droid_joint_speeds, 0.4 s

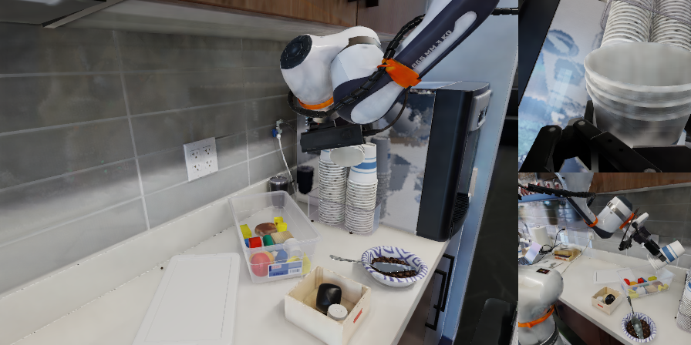R joints 28 -10 -36 -136 -68 118 99, 484 -235 320, 7 -76 -65, 93 28 -23, 78. Camera 100 482 512, 67 -67 -32, -71 -70 -4

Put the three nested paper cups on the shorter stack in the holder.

[-0.07, 0.10, 0.08, -0.11, -0.73, -0.23, 0.61, 0.12]
